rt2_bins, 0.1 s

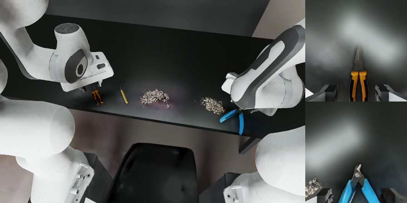R 322 -296 54, 0 0 -100, -52 -85 0, 60. L 327 316 58, 0 0 -100, 55 -83 0, 47. Camera -139 -1 707, 55 7 -83, 13 -99 0

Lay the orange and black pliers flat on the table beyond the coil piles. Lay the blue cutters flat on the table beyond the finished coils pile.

0 128 128 129 128 128 128 53 128 128 128 128 128 128 100
